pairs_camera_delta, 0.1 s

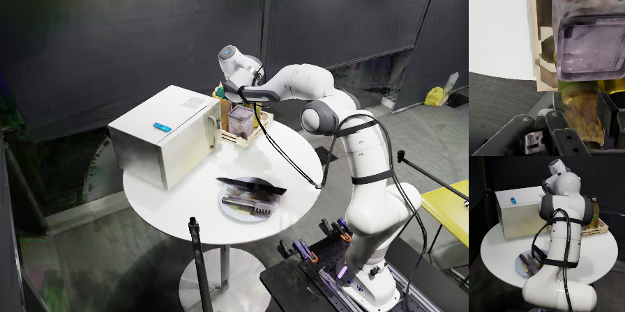R 55 -259 1585, 23 38 90, -85 -37 38, 34. Camera 1031, 0 -78 -63

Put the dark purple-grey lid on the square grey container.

position x=-2 y=-28 z=-50 rotation rx=-1.5 ry=+0.3 rz=-0.4 grip=+41
